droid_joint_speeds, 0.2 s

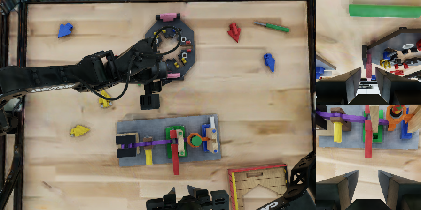R joints 30 135 127 -84 20 -65, -170 -39 121, 31 14 -94, 11 -99 -11, 33. L joints 20 114 59 8 11 13, 128 -5 47, 4 -71 -70, 100 5 1, 25. Camera 3 -4 870, 5 3 -100, 0 -100 -3

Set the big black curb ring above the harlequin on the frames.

[0.00, 0.00, 0.00, 0.00, 0.00, 0.00, 0.58, 0.00, 0.00, -0.01, 0.00, 0.00, 0.02, 0.72]
